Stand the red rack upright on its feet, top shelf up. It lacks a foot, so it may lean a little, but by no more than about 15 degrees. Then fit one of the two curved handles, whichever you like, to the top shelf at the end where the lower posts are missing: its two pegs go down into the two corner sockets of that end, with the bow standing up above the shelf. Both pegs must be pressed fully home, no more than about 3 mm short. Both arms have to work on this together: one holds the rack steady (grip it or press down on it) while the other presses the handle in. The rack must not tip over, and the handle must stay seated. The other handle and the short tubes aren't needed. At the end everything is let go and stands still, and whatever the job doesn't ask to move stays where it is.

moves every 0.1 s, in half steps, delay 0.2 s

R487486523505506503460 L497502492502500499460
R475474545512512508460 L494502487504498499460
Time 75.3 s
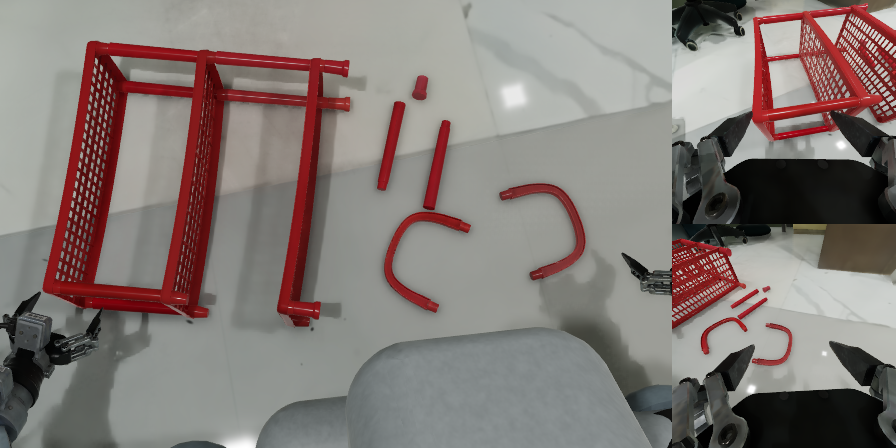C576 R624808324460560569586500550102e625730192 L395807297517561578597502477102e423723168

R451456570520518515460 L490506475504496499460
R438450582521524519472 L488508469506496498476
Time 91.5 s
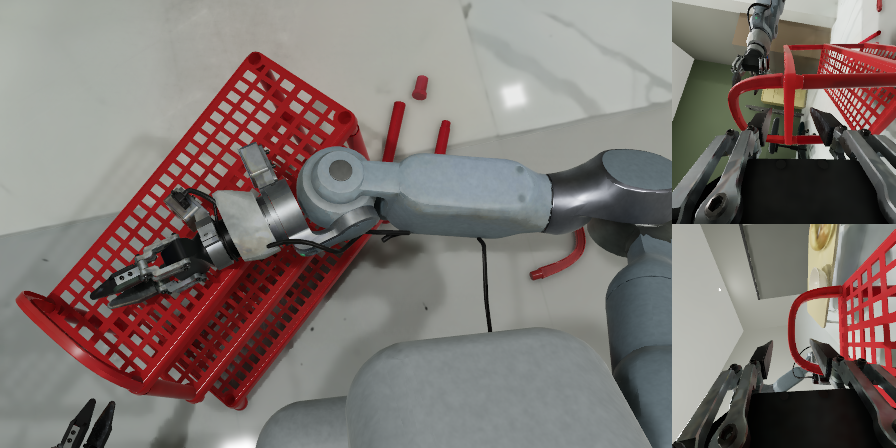C576 R431725283410505457508600496054e589728312 L425753256537496593517599498054e425677153

hold
hold
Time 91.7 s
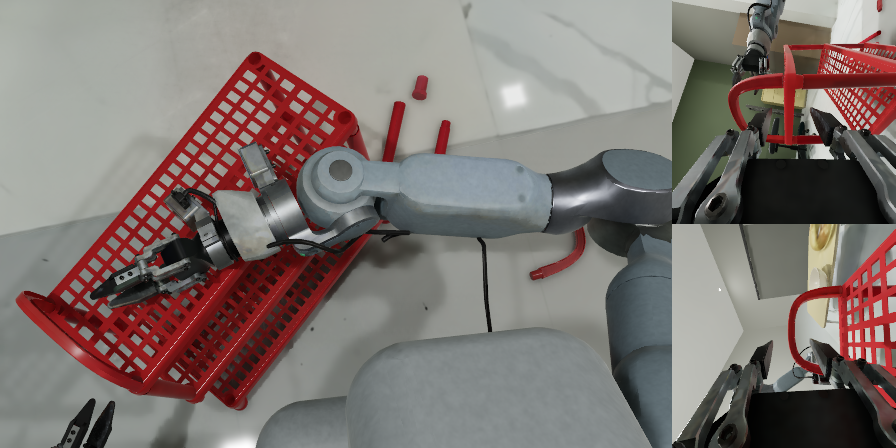C576 R431725283410505457508600496054e589728312 L425753256537496593517599498054e425677153

hold
hold
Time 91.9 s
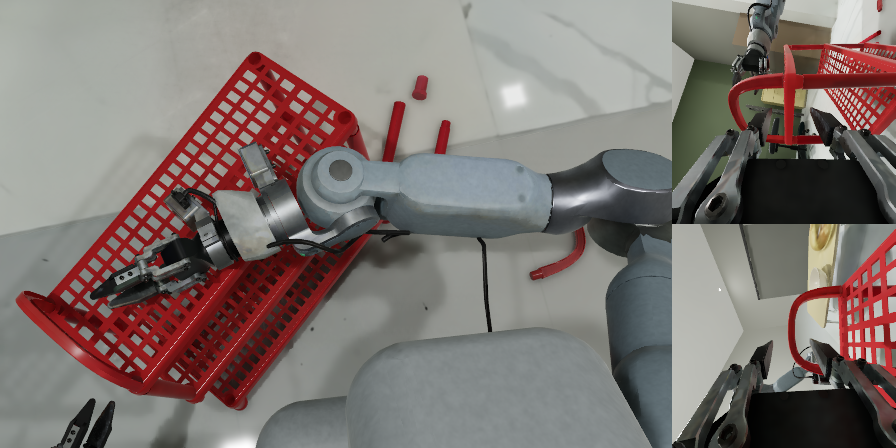C576 R431725283410505457508600496054e589728312 L425753256537496593517599498054e425677153

hold
hold
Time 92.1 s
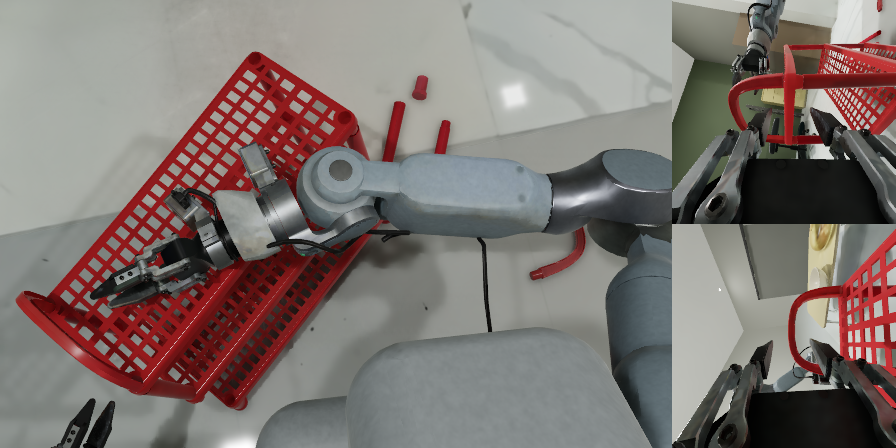C576 R431725283410505457508600496054e589728312 L425753256537496593517599498054e425677153

hold
hold
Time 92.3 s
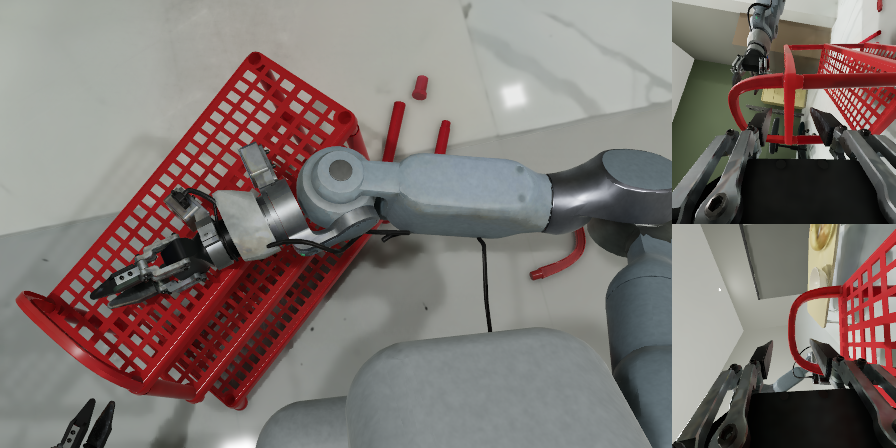C576 R431725283410505457508600496054e589728312 L425753256537496593517599498054e425677153

done
